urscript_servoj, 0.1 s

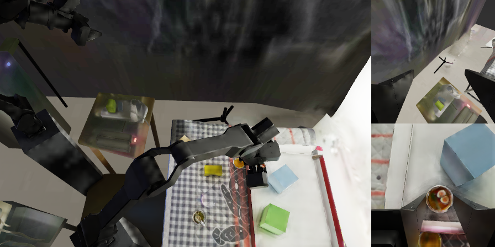R joints -12 133 103 -33 14 25, 528 -408 31, 39 -33 -86, -65 -76 0, 37. L joints -1 69 74 -44 -1 1, 350 243 290, 78 -1 -63, -2 -100 -1, 86. Camera 147 -468 790, 34 39 -86, 76 -65 0
servoj([-0.2127, 2.3150, 1.8025, -0.5810, 0.2438, 0.4386]) # right
rq_move(145) # right
servoj([-0.0260, 1.2004, 1.2954, -0.7727, -0.0092, 0.0104]) # left
rq_move(0) # left

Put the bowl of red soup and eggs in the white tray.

servoj([-0.2141, 2.3308, 1.7927, -0.5527, 0.2412, 0.4477]) # right
rq_move(255) # right
